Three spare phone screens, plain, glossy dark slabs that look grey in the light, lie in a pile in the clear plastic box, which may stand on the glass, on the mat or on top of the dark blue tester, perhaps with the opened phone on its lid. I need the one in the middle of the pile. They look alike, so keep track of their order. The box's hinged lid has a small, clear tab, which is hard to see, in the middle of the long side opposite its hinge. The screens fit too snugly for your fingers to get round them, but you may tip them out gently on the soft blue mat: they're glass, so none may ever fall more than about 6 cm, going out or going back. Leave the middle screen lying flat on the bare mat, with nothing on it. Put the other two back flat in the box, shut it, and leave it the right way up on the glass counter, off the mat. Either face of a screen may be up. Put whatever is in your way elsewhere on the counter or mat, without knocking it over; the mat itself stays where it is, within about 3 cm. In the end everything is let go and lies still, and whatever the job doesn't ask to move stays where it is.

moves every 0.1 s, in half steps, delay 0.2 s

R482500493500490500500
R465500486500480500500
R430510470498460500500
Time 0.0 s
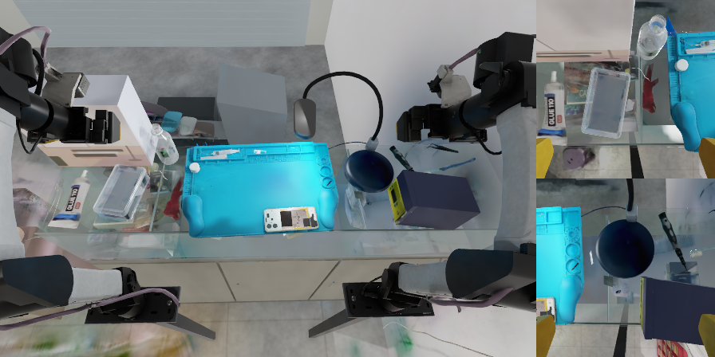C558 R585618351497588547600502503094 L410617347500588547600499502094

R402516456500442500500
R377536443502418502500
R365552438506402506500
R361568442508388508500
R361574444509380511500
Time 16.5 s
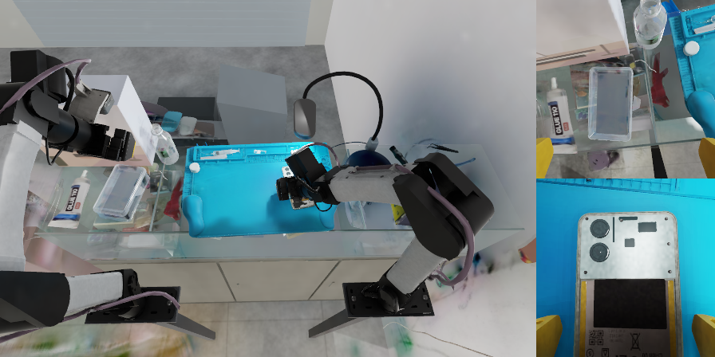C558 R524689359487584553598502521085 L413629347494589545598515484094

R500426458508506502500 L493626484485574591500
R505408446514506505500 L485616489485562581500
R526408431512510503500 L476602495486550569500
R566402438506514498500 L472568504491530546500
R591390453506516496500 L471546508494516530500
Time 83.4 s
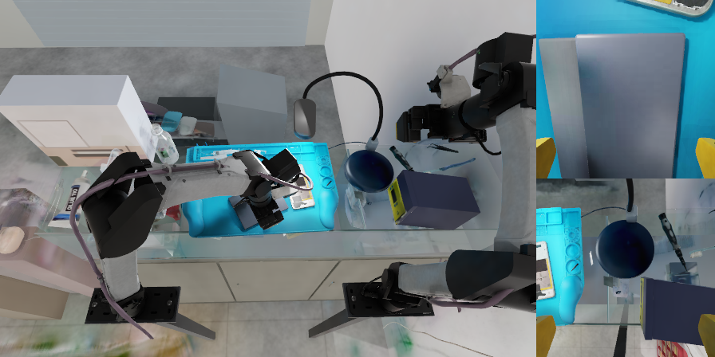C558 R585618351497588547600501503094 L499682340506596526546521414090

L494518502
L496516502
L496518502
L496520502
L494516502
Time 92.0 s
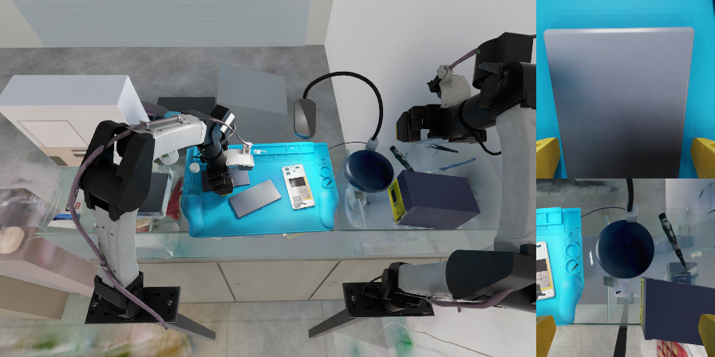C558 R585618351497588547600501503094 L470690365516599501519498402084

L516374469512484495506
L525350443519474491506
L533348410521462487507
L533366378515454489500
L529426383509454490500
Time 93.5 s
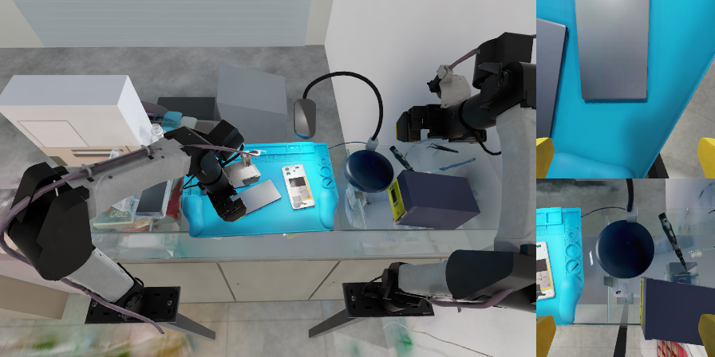C558 R585618351497588547600501503094 L477670337521597508549496413092

L500484502508498500500
L500484502508500500500
L500484502508500500500
L498484502508500500500
L500484502510500501500
L500484502510500501500
L498484502508500500500
L498482502508498502500
L498482502508500500500
L498482502508500500500
L498482502508500500500
L498482502508500500500
L500482502508500500500
L500482502508500500500
L500484502508498500500
L500484502508498500500
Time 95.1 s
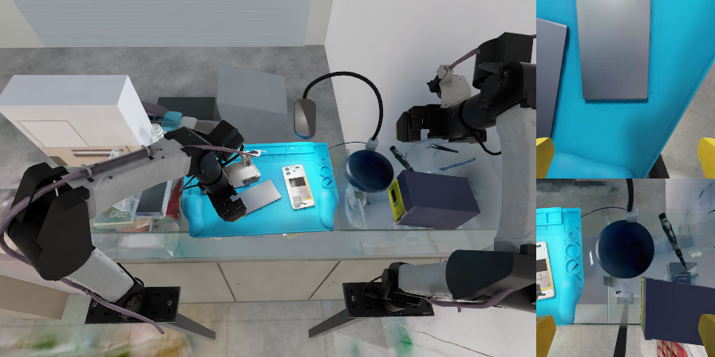C558 R585618351497588547600501503094 L477670337521598508549497413092

L500484502506498500500
L500484502506498498500
L500484502
L506502508
L511520517506500498500
L517544523
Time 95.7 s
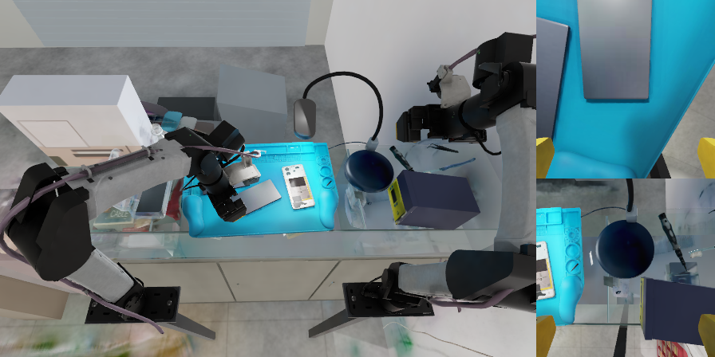C558 R585618351497588547600501503094 L477670337520598509549498413092

L517564523
L507560512496502506500
L502554504496502506500
L502544504
L500544502
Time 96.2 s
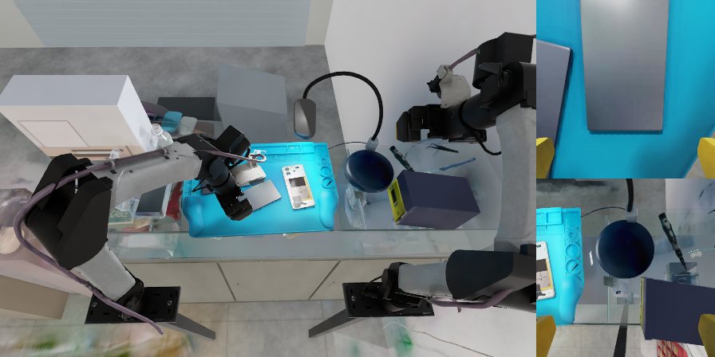C558 R585618351497588547600501503094 L481678342522597512549500413092

L496534498
L496530498
L498526500
L498530498
L496530498
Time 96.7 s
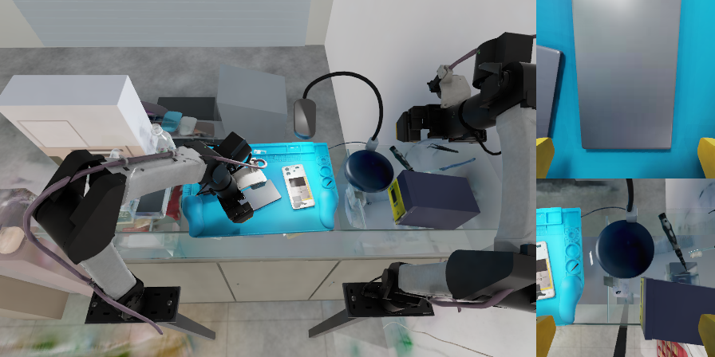C558 R585618351497588547600501503094 L481684343522597512548500413092

L496522498
L496522498
L498524498
L498526498
L496520496
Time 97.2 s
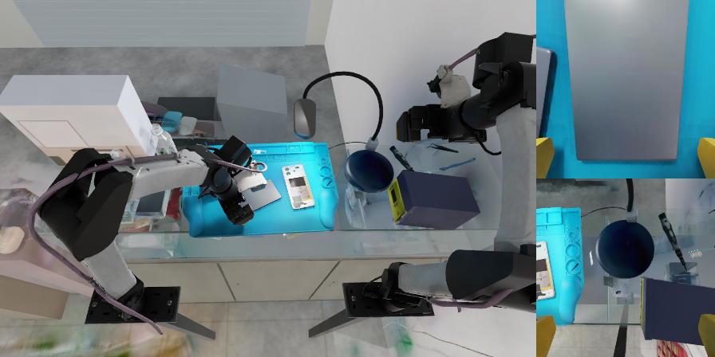C558 R585618351497588547600501503094 L481687343522597512548500413093

L496514498
L498510498
L498510498
L498510498
L498510498
L498508500
L498508500
L498508498
L498506500
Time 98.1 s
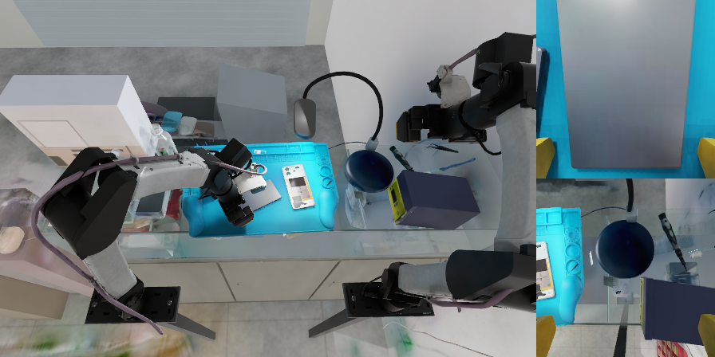C558 R585618351497588547600501503094 L481689342522597511548499413093

L498506500
L498506500
L498506500
L498506500
L498504500
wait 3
L500502500500500502465
L500502500500500502465
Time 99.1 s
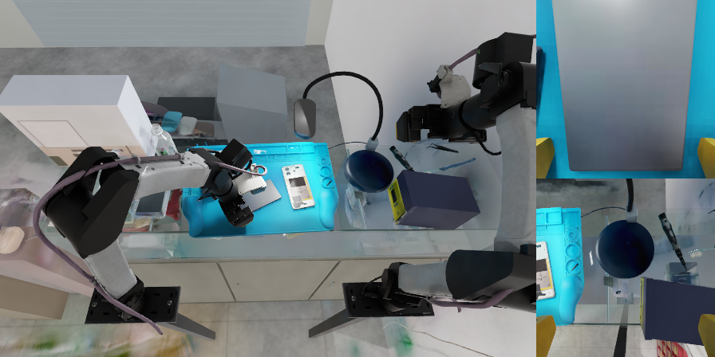C558 R585618351497588547600501503094 L481690342521597511548499412093

L500500500500500500483
L500500502502500502486
L500500500502500502486
L500500502502500500486
L500480500
L500460500
L494432502502496502490
L490406505504492500490
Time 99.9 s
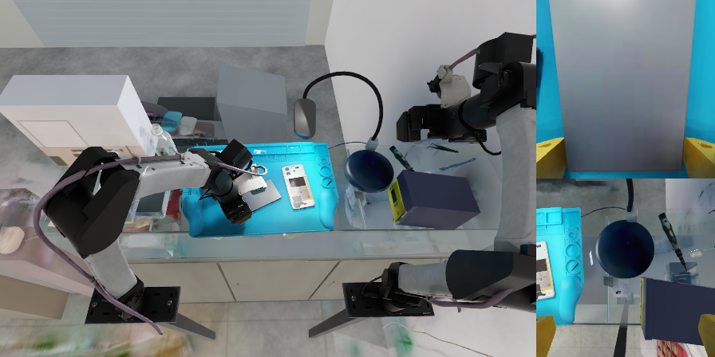C558 R585618351497588547600501503094 L481690342521597510548499412072

L471384512508478500490
L457370518514464499490
L437378520514454501490
L423392520514446505490
L421412517512444507490
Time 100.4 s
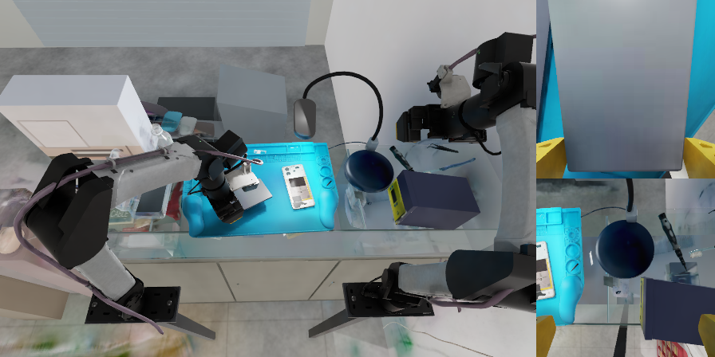C558 R585618351497588547600501503094 L473677337512599505554498416072

L423422514510446507490
L447436517512458503490
L445438517512458503490
L437438510508454504490
L447442511510462503490
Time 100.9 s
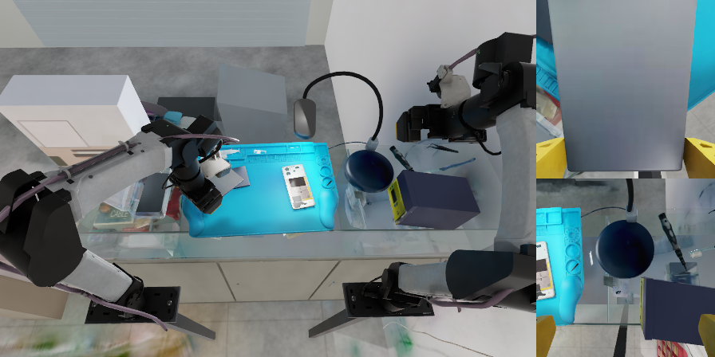C558 R585618351497588547600501503094 L458667337501600506576503435072

L445442513512460503490
L435442508510458505490
L443446509510462505490
L439448511510462505490
L432448506508460504490
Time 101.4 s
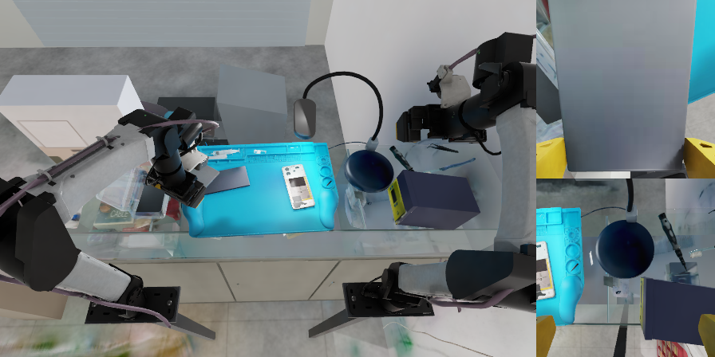C558 R585618351497588547600501503094 L444662336493600502590507457072

L438452506508464504490
L434458506510464505490
L426462504508462504490
L426466502506464506490
L430482502508468506490
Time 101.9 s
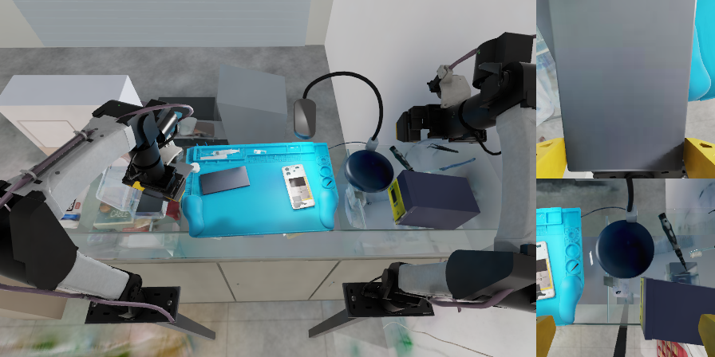C558 R585618351497588547600501503094 L431659335489599495597510477072

L432496504508470506490
L444516501506476504490
L462532500504484504490
L480540499502492502490
L488542499
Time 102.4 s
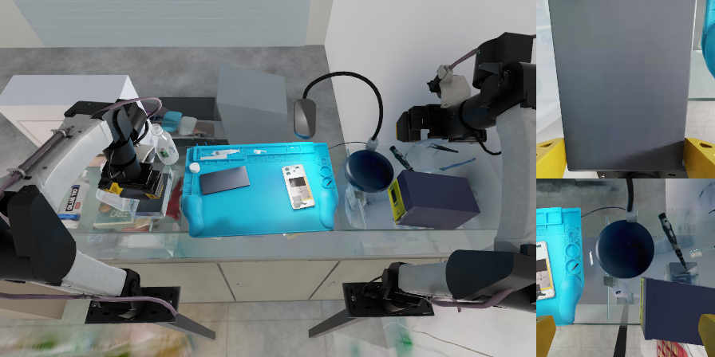C558 R585618351497588547600501503094 L419663335488599493599512495072

L492540500
L494538500
L492524500
L494520504
L496518506
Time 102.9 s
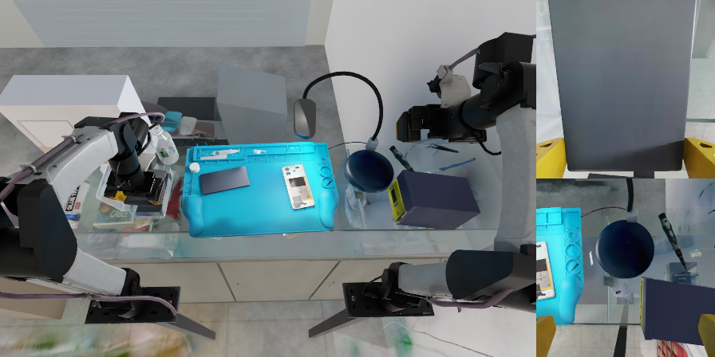C558 R585618351497588547600501503094 L419671336488599493599512496072

L496514506
L496508506
L495504512
L495504516
L495500520
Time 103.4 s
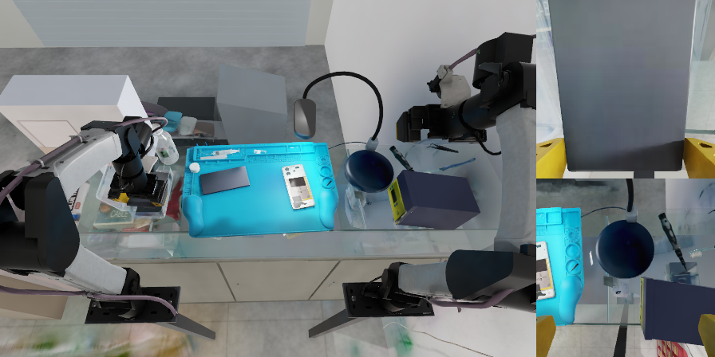C558 R585618351497588547600501503094 L419675337487599492599512495072

L495498524
L495494526506498502490
L495488526508498502490
L495488520506498502490
L495486518506498502490
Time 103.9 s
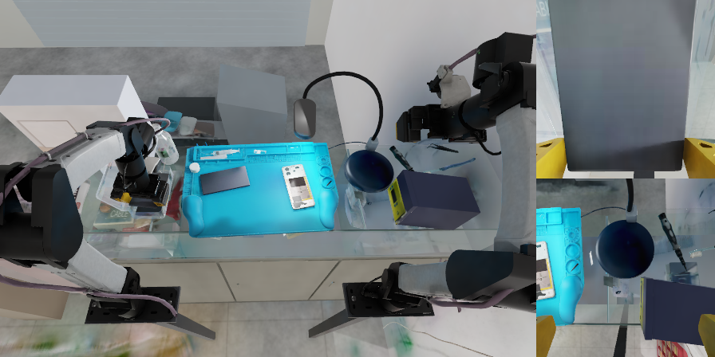C558 R585618351497588547600501503094 L419677338487599491599512495072

L495486518506498502490
L495486518506498502490
L495486518506498502490
L495486516506498502490
L495488512506498502490
L496492508
L496492506
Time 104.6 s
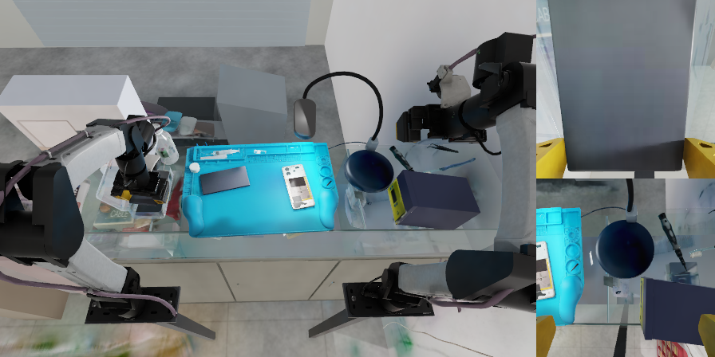C558 R585618351497588547600501503094 L419677340487599492599513495072

L498492506
L498492506
L498492506
L498492506
L498492506
L498492506
L498494504
L498496502
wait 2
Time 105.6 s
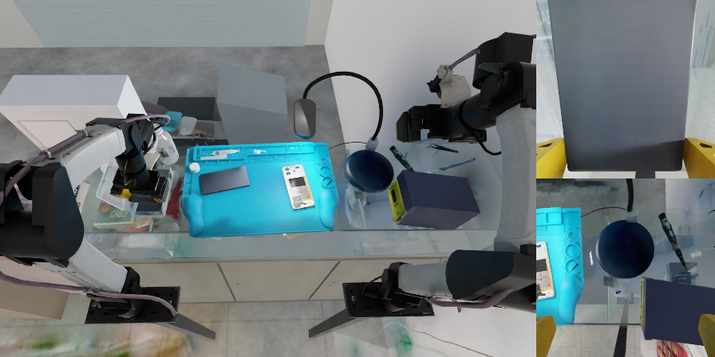C558 R585618351497588547600501503094 L418676340486599493599513496072

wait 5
L500496500502498500514
L500496500502500500510
L500498500502500500507
hold
hold
hold
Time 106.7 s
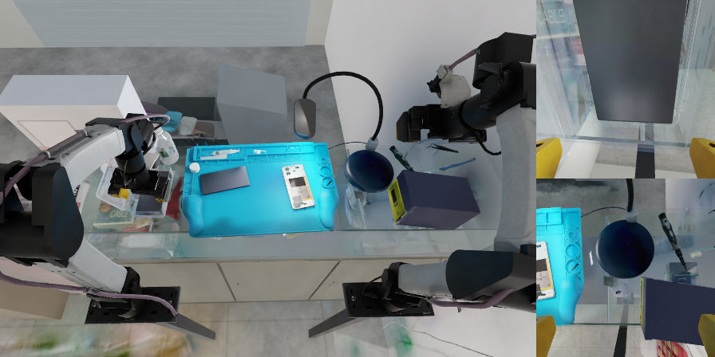C558 R585618351497588547600501503094 L418676340486599493599514496082

hold
hold
hold
hold
hold
L504484498
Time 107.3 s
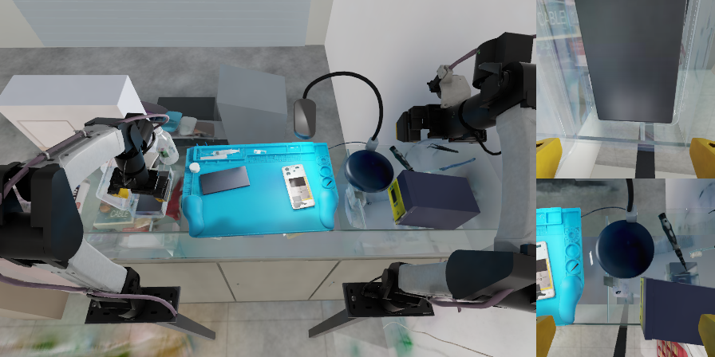C558 R585618351497588547600501503094 L418675341486599494599514496082

L506464498
L512436503
L516420505504498498500
L500404498510484499483
L487396487516474499483
L449398485524456499460
L413404487532440498467
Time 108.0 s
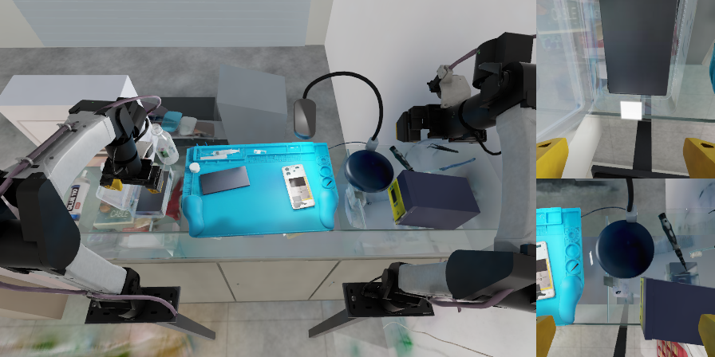C558 R585618351497588547600501503094 L418661340486599495599514501070

L385436513534430498460
L377464541534428498474
L388510566532432498485
L401546576528436496500
L439586557516450493500
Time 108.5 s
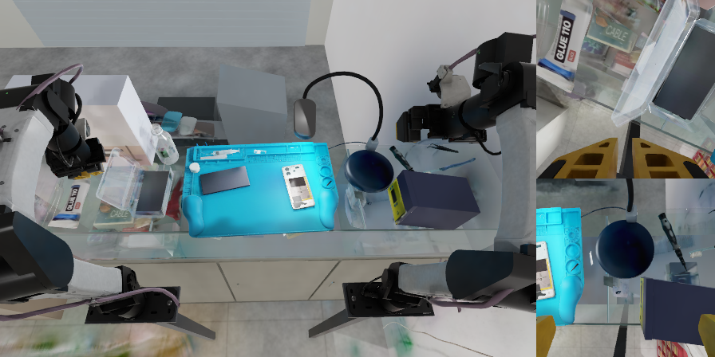C558 R585618351497588547600501503094 L396644342481597515588510546006

L468612528507462488500
L496608502495478488500
L504588492491486487500
L508560492491494489500
L508544492491498489500
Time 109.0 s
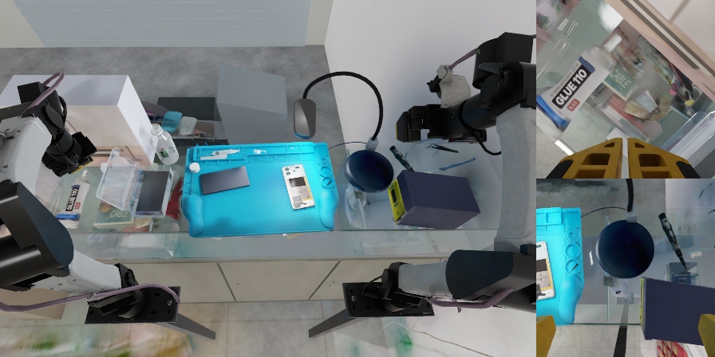C558 R585618351497588547600501503094 L383656353475593525572500570002

L508536494490500491500
L508536494490500491500
L510536495490500491500
L510536495490500491500
L510534495490500491500
L510534495490502491500
L510536495490502491500
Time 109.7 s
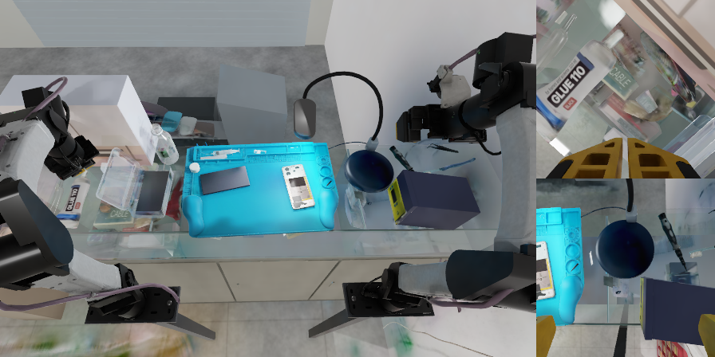C558 R585618351497588547600501503094 L383658353475594525570500572002

L510534495490502491500
L510534495490502491500
L510534495490502491500
L510534495490502491500
L510534495490502491500
L508530494492502494500
L506518498496502496500
L502506500
hold
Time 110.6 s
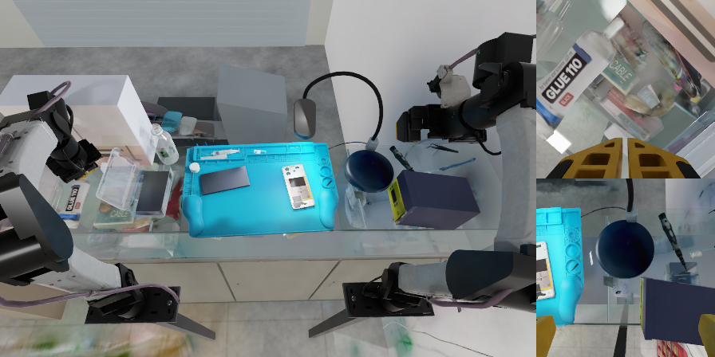C558 R585618351497588547600501503094 L384662352478595521570501571002

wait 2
L510506501
L522510501
L540502500
L554490501
L568480502
